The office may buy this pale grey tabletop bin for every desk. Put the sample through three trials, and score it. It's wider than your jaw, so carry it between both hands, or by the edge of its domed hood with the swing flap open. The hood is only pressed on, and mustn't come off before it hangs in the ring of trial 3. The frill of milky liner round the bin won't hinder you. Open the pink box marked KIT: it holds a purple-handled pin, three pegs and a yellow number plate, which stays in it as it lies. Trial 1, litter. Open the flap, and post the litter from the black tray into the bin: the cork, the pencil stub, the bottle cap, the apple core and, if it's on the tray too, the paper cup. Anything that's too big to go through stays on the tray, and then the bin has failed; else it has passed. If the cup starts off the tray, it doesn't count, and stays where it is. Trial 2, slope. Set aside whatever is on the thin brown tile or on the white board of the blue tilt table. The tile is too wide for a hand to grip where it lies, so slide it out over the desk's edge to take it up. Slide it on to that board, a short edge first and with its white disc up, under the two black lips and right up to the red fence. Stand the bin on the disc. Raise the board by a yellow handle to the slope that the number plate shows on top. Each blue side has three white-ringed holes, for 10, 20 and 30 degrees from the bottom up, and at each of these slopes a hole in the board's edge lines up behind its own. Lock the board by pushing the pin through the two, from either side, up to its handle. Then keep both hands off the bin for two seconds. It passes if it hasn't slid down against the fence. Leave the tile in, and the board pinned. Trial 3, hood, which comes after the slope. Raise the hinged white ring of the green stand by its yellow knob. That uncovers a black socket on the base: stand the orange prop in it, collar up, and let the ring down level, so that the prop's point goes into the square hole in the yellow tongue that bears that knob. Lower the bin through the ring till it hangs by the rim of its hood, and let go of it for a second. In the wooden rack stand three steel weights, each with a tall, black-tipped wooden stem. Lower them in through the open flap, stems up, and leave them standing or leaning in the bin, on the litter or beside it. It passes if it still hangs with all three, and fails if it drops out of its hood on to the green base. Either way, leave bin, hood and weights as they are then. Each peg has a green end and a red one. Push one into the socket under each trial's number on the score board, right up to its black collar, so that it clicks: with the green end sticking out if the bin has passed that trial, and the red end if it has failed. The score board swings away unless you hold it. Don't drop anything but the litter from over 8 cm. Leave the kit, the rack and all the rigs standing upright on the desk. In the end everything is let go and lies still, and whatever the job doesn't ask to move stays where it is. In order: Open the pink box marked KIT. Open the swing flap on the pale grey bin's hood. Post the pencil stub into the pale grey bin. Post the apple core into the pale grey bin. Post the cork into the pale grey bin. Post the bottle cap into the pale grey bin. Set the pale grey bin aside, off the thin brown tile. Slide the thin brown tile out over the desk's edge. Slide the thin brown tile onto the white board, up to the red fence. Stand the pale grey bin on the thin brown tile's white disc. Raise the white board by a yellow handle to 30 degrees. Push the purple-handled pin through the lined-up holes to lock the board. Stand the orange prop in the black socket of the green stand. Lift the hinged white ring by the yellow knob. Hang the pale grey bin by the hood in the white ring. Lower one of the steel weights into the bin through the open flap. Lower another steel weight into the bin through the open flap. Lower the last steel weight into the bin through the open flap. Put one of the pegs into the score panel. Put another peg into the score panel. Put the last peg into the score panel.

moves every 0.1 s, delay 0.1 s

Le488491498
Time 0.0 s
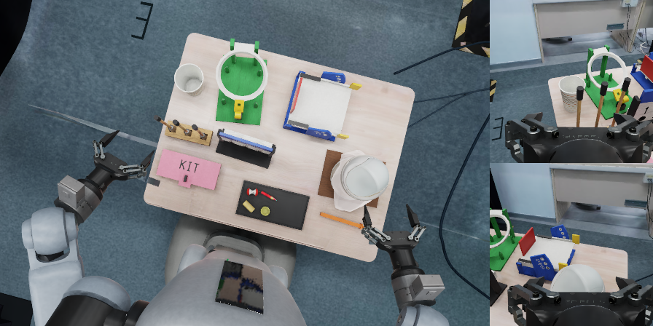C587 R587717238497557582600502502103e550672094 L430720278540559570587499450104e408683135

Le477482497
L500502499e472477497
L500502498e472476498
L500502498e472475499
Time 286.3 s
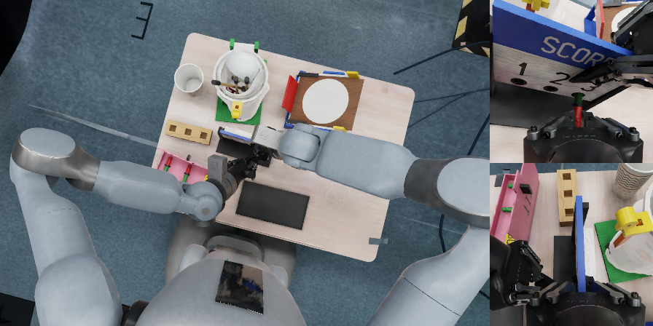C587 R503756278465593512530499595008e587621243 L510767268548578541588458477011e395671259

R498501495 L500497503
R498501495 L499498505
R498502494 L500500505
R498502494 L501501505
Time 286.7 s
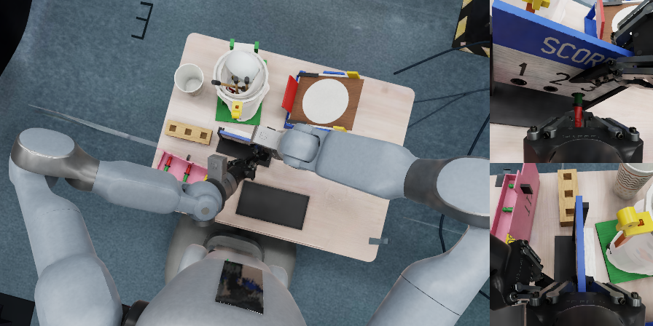C587 R502756278465593512530499595008e587621243 L510767268548578540588458477011e394671259

R498501494 L503501505
R498502493 L504501504
R497502492 L504500503
R497502491 L504498503
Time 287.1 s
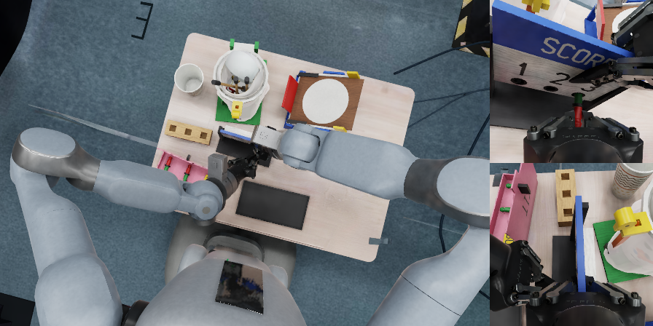C587 R503756278465593513530498595009e587621243 L510767269548578541588458478011e395671259

R497502490 L502497503e499503497
R496502490 L502496503e497502497
R496502489 L501497504
R496502489 L500498504
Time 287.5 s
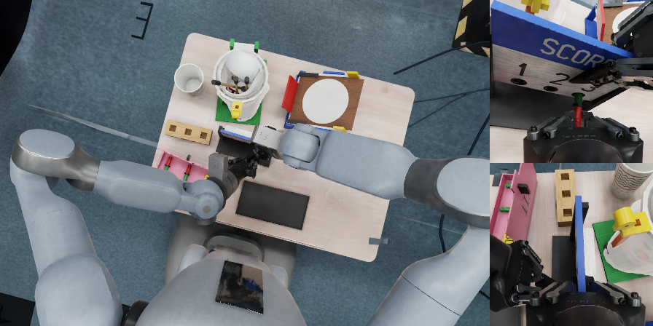C587 R503756279465593513530498595009e587621243 L510767269548578541588458478011e394671258

R496502489 L501498505
R496502489 L501499505
R496502489 L502499505
R496502489497499501492 L503500505502499499490
R496502488497499501492 L503499505
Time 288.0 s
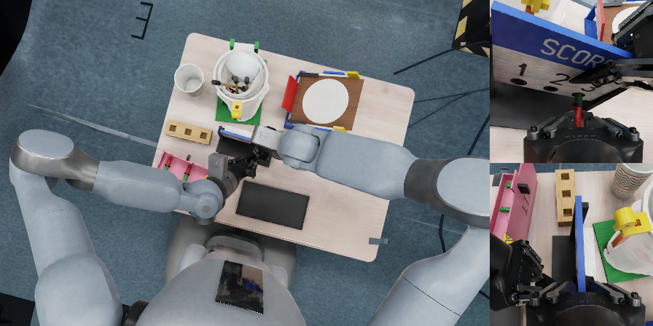C587 R503756278465593513530498595009e587621243 L510767269548578541588458478011e394671258

R496502488497499501492 L503498505
R495502487497499501492 L502497505
R495502487497499501492 L502497506
R495502487497499501492 L502497506
R495502486497499501492 L501497506
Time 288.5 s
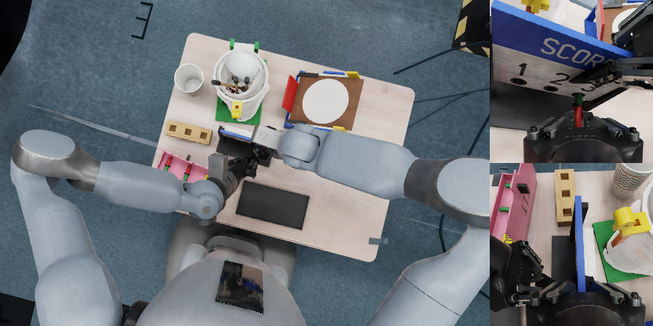C587 R503756279465593513530498595009e587621243 L511767269548578541588458478011e394672258

R495503486497499501492 L501498507
R495503486497499501492 L502498507
R495502486497499502492 L502498507
R495502486497499502492 L502498507
R494503485496499501492 L502497508
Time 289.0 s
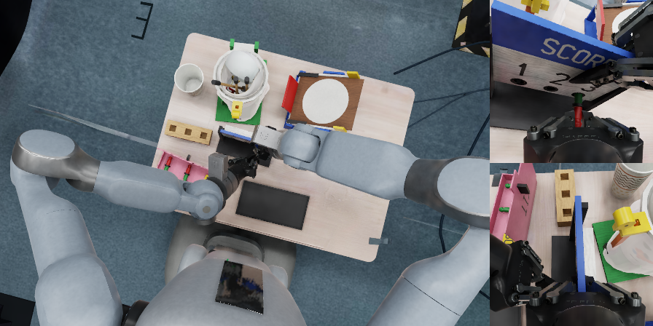C587 R503756279465593514530498595009e587621243 L511767269548578541588458478011e394672258

R494503485496499501492 L502497508
R494503485496499501492 L502497508
R494503485497499501492 L502497508
R495502487 L502498506
R496502490498499501492 L501499504
R497501492 L501499503
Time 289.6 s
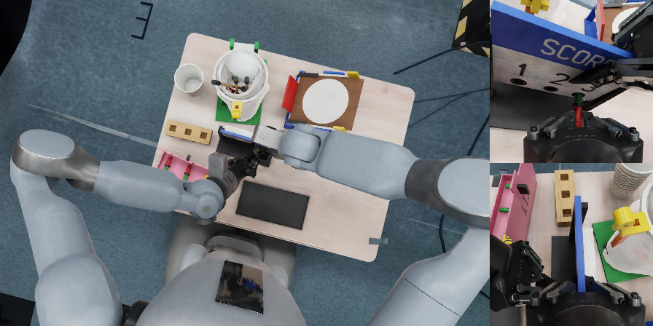C587 R503756279465593514530498595009e587621243 L511767269548578541588458478011e394672258

R497501491 L501499503501500500490
R497502491 L501499503
R496502491 L502499503
R496501491 L502499503
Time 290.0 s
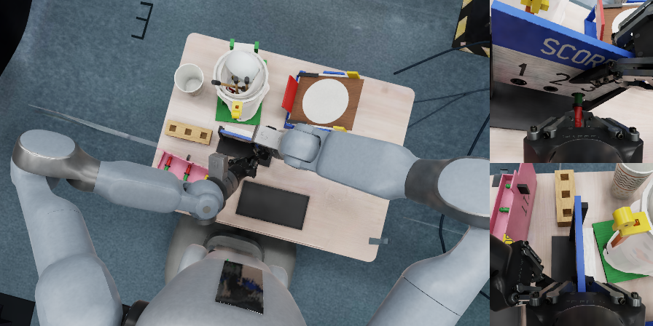C587 R503756279465593513530498595009e587621243 L511767269548578541588458478011e394672258

R497501491 L501499503
R497502491 L501499503
R496502491 L501499503
R496501491 L501499503
R497501491 L501499503
R497502491 L501499503
R496502491 L501499503
R496501491 L501499503
R496501491 L501499503
R497502491 L501499503
R497502491 L501501500501499499490
R496501491 L501502496501497499490
R496501491 L501502497
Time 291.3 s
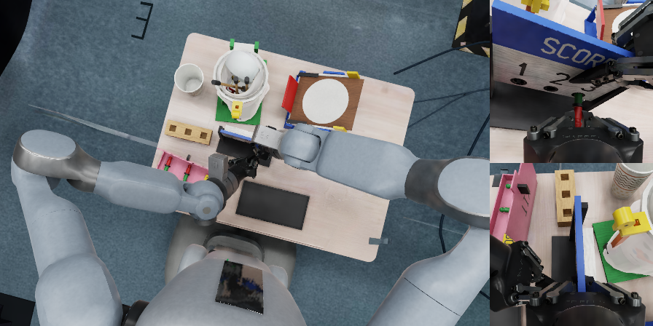C587 R503756279465593513530498595009e587621243 L511767269547577543588457479011e395672258

R497501492 L501502498
R497501492 L501500499
R496501492 L501498500
R496501492 L500499501
R496501492 L498501502
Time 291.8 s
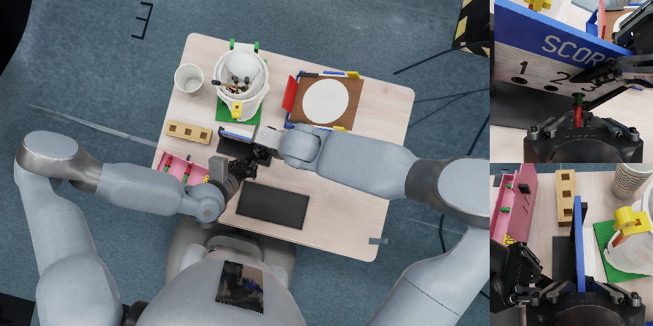C587 R503756278464593513530498595009e587621243 L511767269547577543588457480011e395673258

R496501492 L499502503
R496501492 L501504503
R496502491 L502504503
R496502490 L503503502e502506497
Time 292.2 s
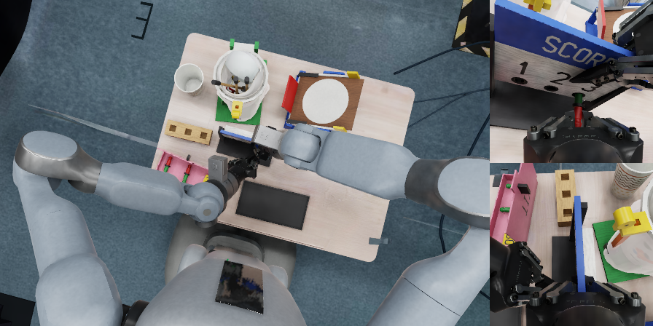C587 R503756279465593513530498595009e587621243 L511767270548577543588457479011e395673257

R495502489 L503502501e501506496
R495502488 L503500500
R495502487 L502499501
R495502487497499501492 L501498501
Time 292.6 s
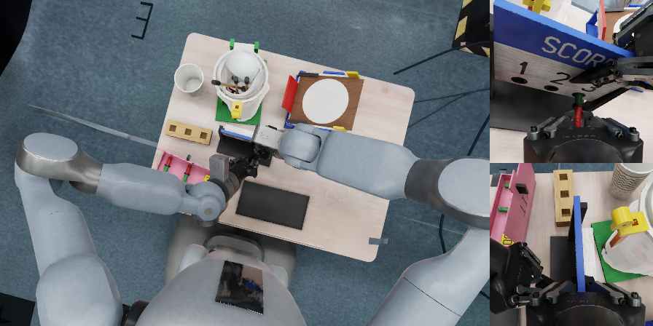C587 R503756279465593514530497595009e588621243 L511767270547577544588457480011e395674257

R494502487497499501492 L500499501
R494502487497499501492 L499500502
R495502487497499501492 L500501503
R494502487497499501492 L500502504
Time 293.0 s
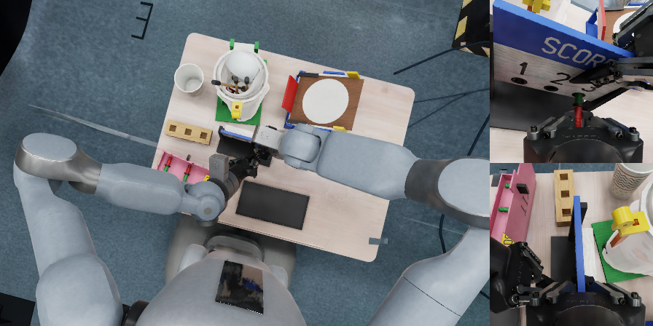C587 R503756279465593514530497595009e588621243 L511767270547577543588457479011e394674257

R494502487497499501492 L501502504
R494502487497499501492 L502502504
R494502486497499501492 L502501504
R494502485497499501492 L502500504
R494502485496499501492 L502500504
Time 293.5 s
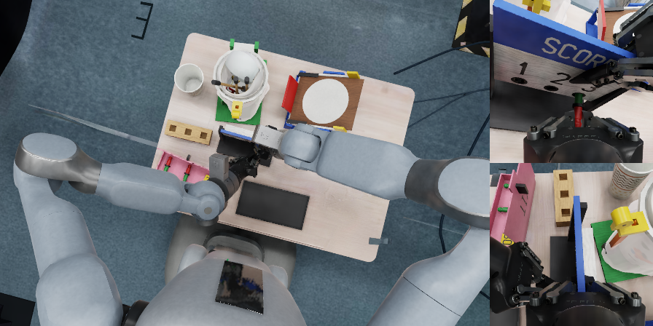C587 R503756279465593514530497595009e587621243 L511767270547577543588457479011e394674257

R494502485496499501492 L501499504
R493502485496499501492 L501499504
R493502484496499501492 L501499505
R493502484496499501492 L501500505
R493503484496499501492 L501500505
R493503484496499501492 L501500505
R493502484496498501492 L501500506502499500490
R493502483496498501492 L501500506
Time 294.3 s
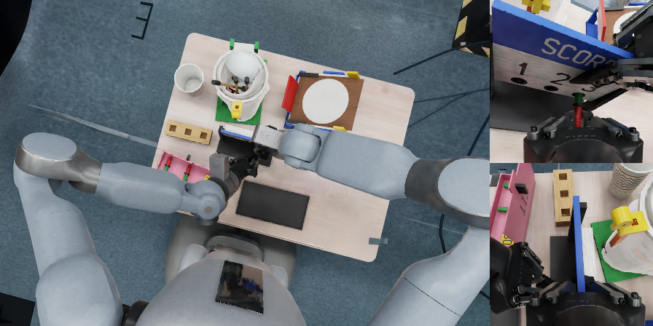C587 R503756279465593514531497595009e587621243 L511767270547577543588457480011e395674257

R493503483496499502491 L501500506
R493503483496499502491 L501500506
R493503483496499501491 L501500506
R494502486497499501491 L501500504
R494501488 L501501503500500500490
R495501490498499501491 L500501501
R495501490
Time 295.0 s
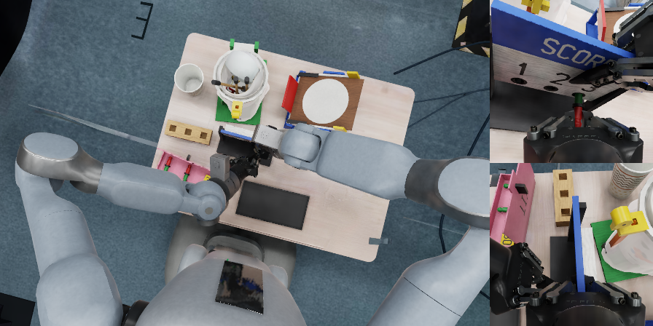C587 R503756279465593514531497595009e587621243 L511767270547577543588458480011e395674257

R495501490
R495501489
R495501489
R495501490
R495501490
R495501489
R495501489
R495501490
R495501490
R495501490
R495501490
R495501490
R495501490
R495501490 L499501499500501500490
R495501490 L498501497
R495501491 L498501495499501500490
R496501492 L498500494498501501490
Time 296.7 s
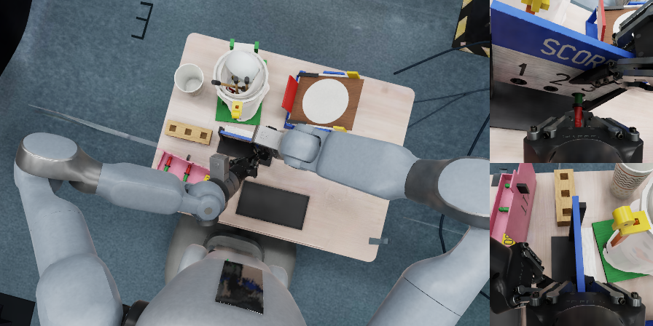C587 R503756278465593513530498595009e587621243 L511768269547577542588457479011e394674257

R496501493 L497500494
R497501496 L497500495499501500490
R497500498 L498499497
R497500498 L497499496499501500490
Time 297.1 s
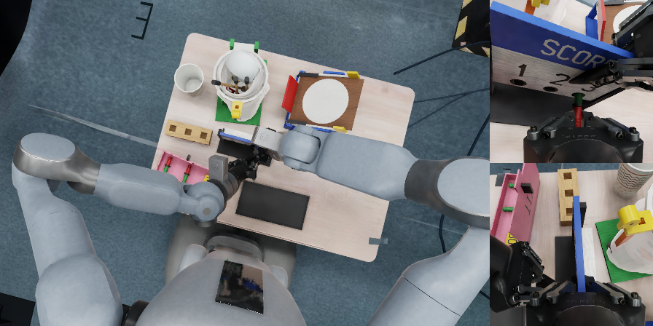C587 R503756277465593512530499595009e587622243 L511768268548578540588458479011e394673256

R498500498 L497500493
R499500498 L498500495
L499500496
L499500497
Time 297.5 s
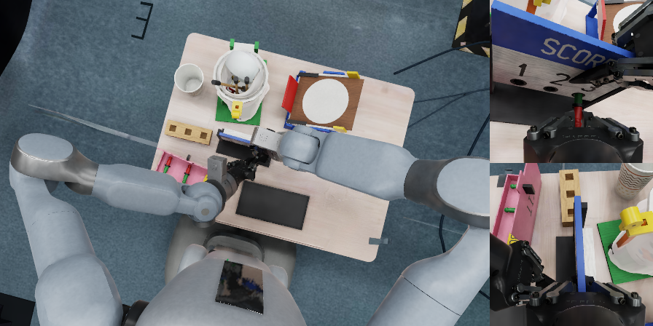C587 R502756276464593512530500595009e587622243 L510767267548578540588457478011e393673256

L499500497
L499500497
L500500497
L500500497
L500500497
L500500497
L500500498
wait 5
L500500500500499500490
L501500501500497500490
L501499502
L501499502
L501498502
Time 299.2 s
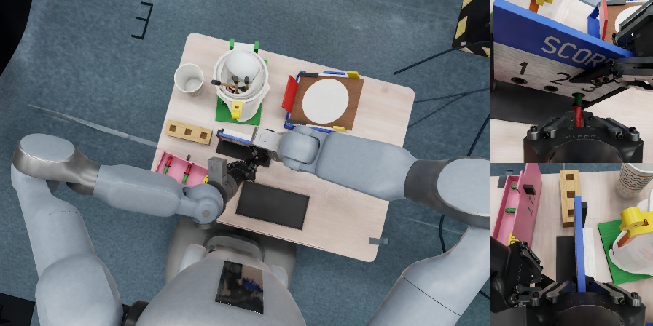C587 R502756276464593512530500595009e587622243 L510767267547578541588458480011e394673256

L501498502
L501497503
L501497503
L501497503
L501496504
L501497504
